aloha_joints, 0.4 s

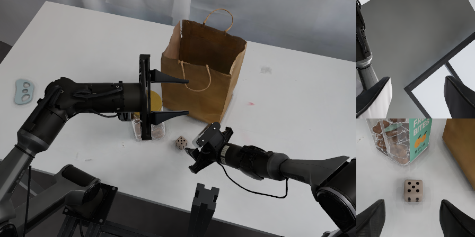R joints 37 100 -37 -25 -19 16, 216 51 87, 34 70 -63, 90 -44 0, 54. L joints -3 46 -46 -74 57 -69, 163 85 389, 41 -90 -18, 78 24 57, 54. Camera -179 -7 909, 49 14 -86, 28 -96 1
[-0.051, 0.794, -0.809, -1.289, 1.002, -1.198, 0.54, 0.652, 1.739, -0.654, -0.429, -0.331, 0.288, 0.54]

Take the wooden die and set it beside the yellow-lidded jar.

done
